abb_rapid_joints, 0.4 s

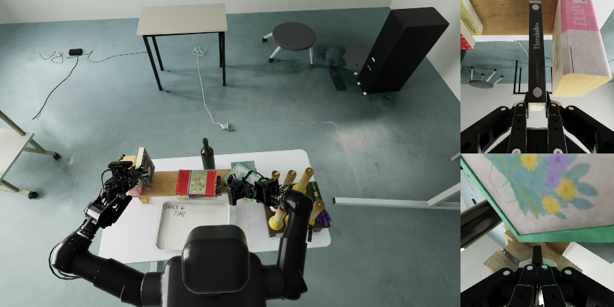R joints 97 -17 -38 77 -123 -2 2, 486 -54 169, 47 52 -71, -78 -12 -61, 0. L joints -71 64 -28 -94 59 -36 38, 511 350 339, 77 -1 -64, 1 100 0, 25. Camera -82 -48 1383, 53 -2 -85, -4 -100 0
T_ROB_R: MoveAbsJ [97.3,-16.9,-37.7,76.9,-123.2,-2.5,2.1], vmax, fine, tool0;
T_ROB_R: g_MoveTo 0.0;
T_ROB_L: MoveAbsJ [-70.6,63.6,-28.1,-94.2,59.4,-36.5,38.4], vmax, fine, tool0;
T_ROB_L: g_MoveTo 24.9;

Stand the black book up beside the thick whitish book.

T_ROB_L: MoveAbsJ [-66.9,65.1,-26.8,-97.8,60.6,-32.5,38.3], vmax, fine, tool0;
T_ROB_L: g_MoveTo 0.0;
